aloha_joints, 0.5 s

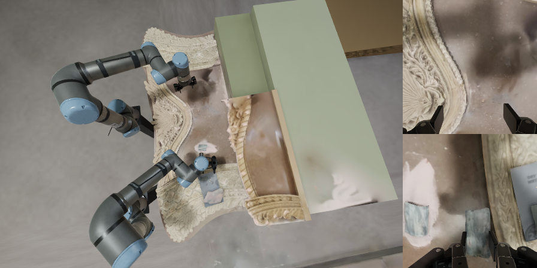R joints -53 -107 -112 -51 90 44, 504 -121 54, 0 0 -100, -14 -99 0, 34. L joints -68 -87 -107 -75 90 278, 477 378 217, 0 0 -100, 97 24 0, 83. Camera 496 -124 1191, 3 19 -98, 99 -16 1
[-1.192, -1.523, -1.873, -1.313, 1.571, 4.850, 0.95, -0.928, -1.862, -1.957, -0.891, 1.572, 0.776, 0.39]

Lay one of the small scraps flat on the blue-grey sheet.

[-1.192, -1.523, -1.873, -1.313, 1.571, 4.850, 0.96, -1.204, -1.781, -2.089, -0.841, 1.573, 0.235, 0.00]
